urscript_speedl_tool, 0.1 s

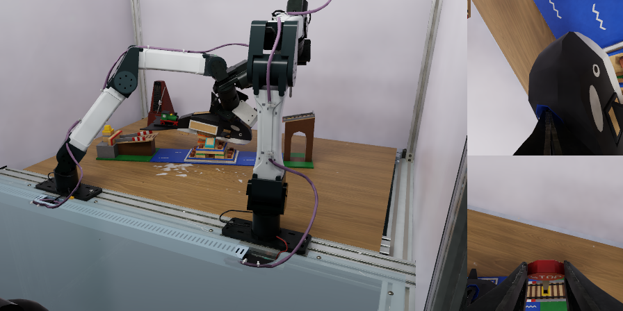R 179 169 1219, 11 49 86, 99 -2 -12, 31. L 8 358 1242, 19 74 64, -59 61 -53, 0. Camera 503, 0 37 93, 100 0 0

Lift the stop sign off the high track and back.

speedl(in_tool([0.000, 0.000, 0.000, 0.00, 0.00, 0.00]), a=5) # right
rq_move(202) # right
speedl(in_tool([-0.001, -0.005, 0.002, 0.00, 0.00, 0.00]), a=5) # left
rq_move(255) # left
